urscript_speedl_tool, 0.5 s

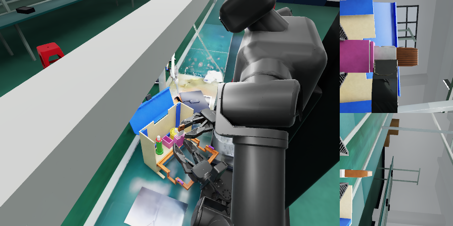R 51 550 482, -80 -8 -59, -59 -8 81, 35. L 39 612 467, -56 -22 80, 80 8 59, 40. Camera 788, 0 69 73, 100 0 0

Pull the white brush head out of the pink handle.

speedl(in_tool([0.000, 0.000, 0.020, 0.00, 0.00, 0.00]), a=5) # right
rq_move(170) # right
speedl(in_tool([0.000, 0.000, 0.000, 0.00, 0.00, 0.00]), a=5) # left
rq_move(188) # left
